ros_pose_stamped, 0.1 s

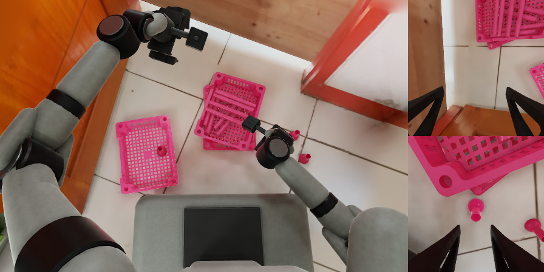R 342 -159 83, 4 4 -100, 76 -65 0, 42. L 580 107 310, 25 -34 -91, -86 34 -37, 88. Camera 121 57 942, 30 -2 -95, -1 -100 1
right_pose: {position: {x: 0.3419, y: -0.1594, z: 0.0826}, orientation: {x: -0.909, y: -0.417, z: -0.025, w: 0.011}}
right_gripper: {position: 0.0417}
left_pose: {position: {x: 0.5798, y: 0.1066, z: 0.3102}, orientation: {x: -0.531, y: 0.819, z: -0.217, w: 0.015}}
left_gripper: {position: 0.0884}

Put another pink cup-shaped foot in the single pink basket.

right_pose: {position: {x: 0.3426, y: -0.1590, z: 0.0732}, orientation: {x: -0.909, y: -0.417, z: -0.026, w: 0.013}}
right_gripper: {position: 0.0426}
left_gripper: {position: 0.0900}
